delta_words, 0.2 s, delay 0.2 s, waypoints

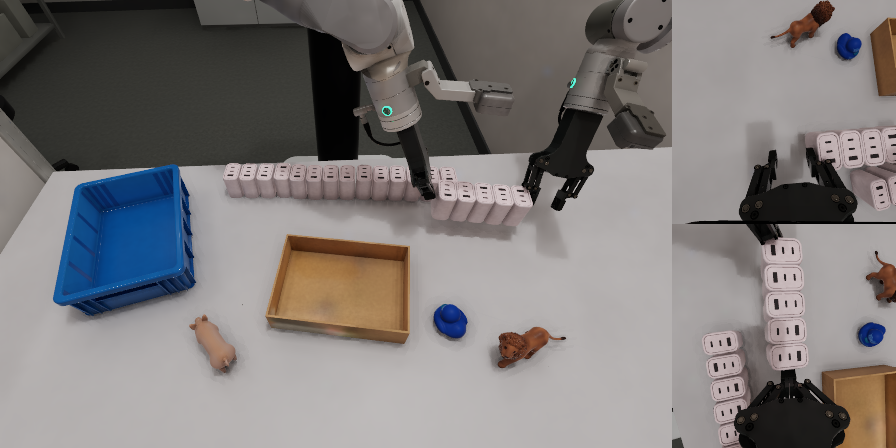R 147 428 389, 39 90 -21, -13 -17 -98, 0. L 329 428 374, -20 86 -48, -98 -16 12, 38. Camera 510, -1 79 61, 100 2 0

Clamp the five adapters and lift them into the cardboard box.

R left 53 up 26 near 31 tipaway 0 open 1 L left 56 up 27 near 32 tipaway 0 open 2
